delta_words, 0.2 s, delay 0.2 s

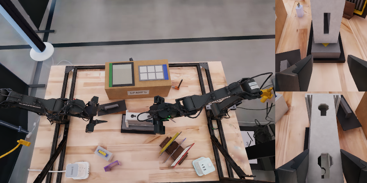R 51 864 247, -73 68 3, 5 0 100, 38. L -178 896 258, 86 51 -4, -5 0 -100, 45. Camera 1034, 0 91 41, 100 1 0

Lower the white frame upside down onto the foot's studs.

R down 6 tipright 1 close 38 L right 0 tipaway 0 close 1
